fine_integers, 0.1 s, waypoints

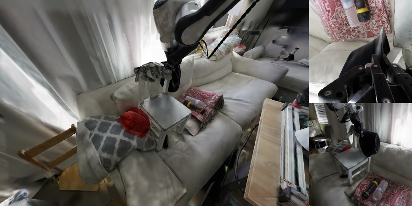R 653 -28 460, 1 -42 -91, 31 86 -40, 7. Camera 325 511 757, 52 -52 -68, -74 -67 -6
65341,-2786,45985,4653,29584,-6516,691

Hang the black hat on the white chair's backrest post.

65422,-2543,45800,4460,29676,-6518,2
